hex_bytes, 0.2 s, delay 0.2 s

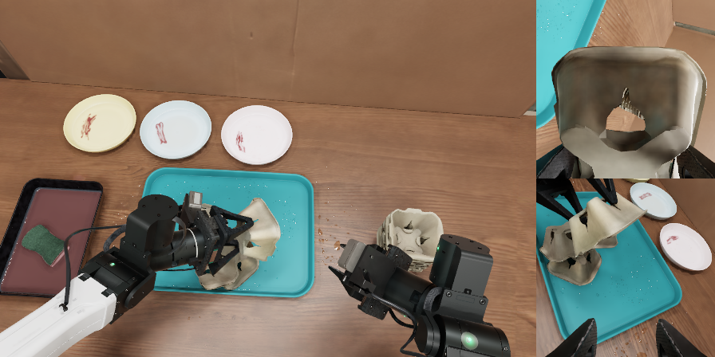R 130 603 178, -63 53 57, 47 -33 82, 37. L -33 663 242, 83 44 35, 31 -88 37, 61. Camera 847, 2 88 47, 100 -2 0

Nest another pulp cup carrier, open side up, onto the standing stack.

87C7038438E892E89898A74285876A6A87408ABC96
